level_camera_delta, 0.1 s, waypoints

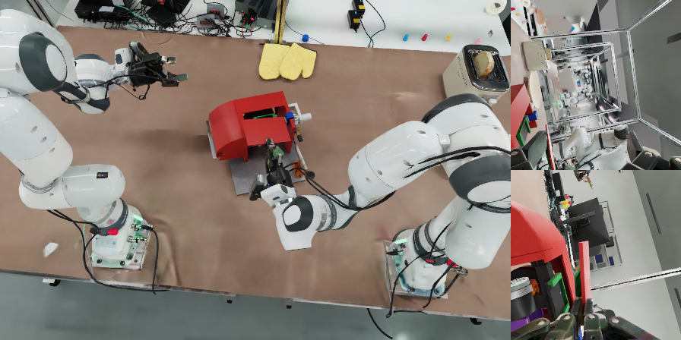R 56 864 525, -21 -2 98, 17 -99 2, 4. L -232 763 745, 97 -22 -5, -22 -97 -13, 85. Camera 1110, 1 90 44, 100 -1 0

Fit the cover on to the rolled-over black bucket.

R521505490501499486496 L500500500500501500501
